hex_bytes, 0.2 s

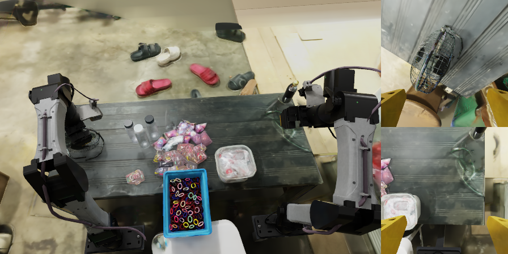R 347 630 408, -5 89 44, 100 2 7, 94. L -430 725 435, -19 98 11, 59 20 -78, 94. Camera 935, -2 85 52, 100 2 0

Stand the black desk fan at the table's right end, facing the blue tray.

8008008008008008000008017B185F7EF76C9A3000
